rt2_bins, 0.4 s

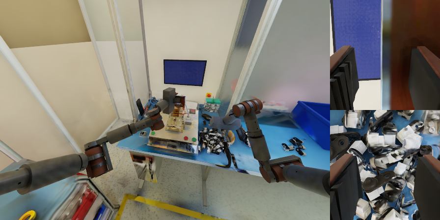R 689 -343 154, 49 -11 -86, -22 -98 0, 32. L 834 -59 323, 88 -45 -17, -17 3 -98, 30. Base. Head 0 34. Camera 143 2 684, 82 1 -57, 1 -100 -2

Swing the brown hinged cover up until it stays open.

0 128 128 128 128 128 128 143 125 132 130 127 129 130 113 128 128 128 128 128
